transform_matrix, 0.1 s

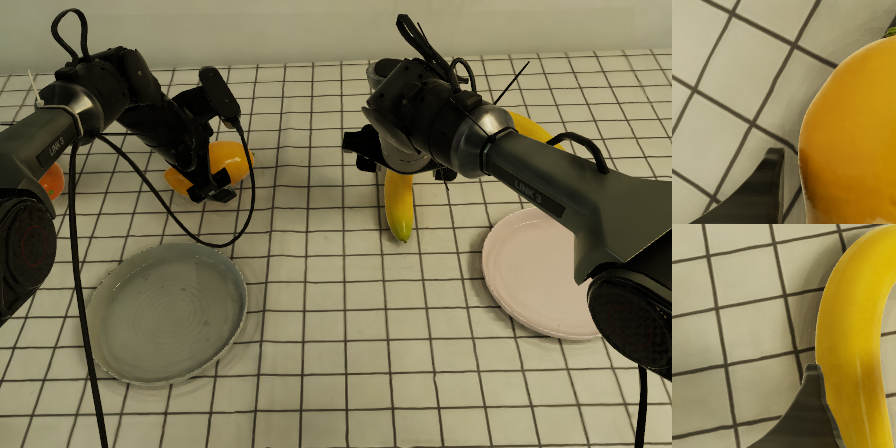R 516 -40 75, 51 -9 -86, -19 -98 -1, 63. L 557 219 34, 34 -23 -91, -86 -46 -21, 86. Camera 23 31 579, 62 3 -78, 0 -100 -4
right matrix: 0.838 -0.193 0.510 0.516 -0.171 -0.981 -0.090 -0.040 0.518 -0.012 -0.855 0.075; gripper: 0.063
left matrix: 0.373 -0.862 0.343 0.557 -0.855 -0.463 -0.234 0.219 0.360 -0.206 -0.910 0.034; gripper: 0.086

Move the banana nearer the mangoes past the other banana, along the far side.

right matrix: 0.834 -0.186 0.519 0.518 -0.163 -0.982 -0.090 -0.037 0.527 -0.010 -0.850 0.071
left matrix: 0.374 -0.861 0.343 0.557 -0.854 -0.464 -0.234 0.219 0.361 -0.206 -0.910 0.034
